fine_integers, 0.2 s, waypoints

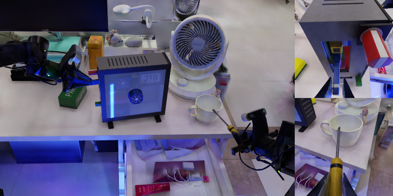R 365 -303 87, 78 46 -42, 51 -86 0, 18. L 455 191 168, 28 -86 -43, -95 -31 -1, 14. Camera -246 -40 699, 77 4 -64, 9 -99 5
36546,-30297,8710,-23408,-6474,-15023,1760,45496,19053,16785,18088,-13141,11438,1402

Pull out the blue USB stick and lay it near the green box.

36538,-30296,8719,-23408,-6473,-15021,0,45656,19092,16647,18084,-13142,11426,1374
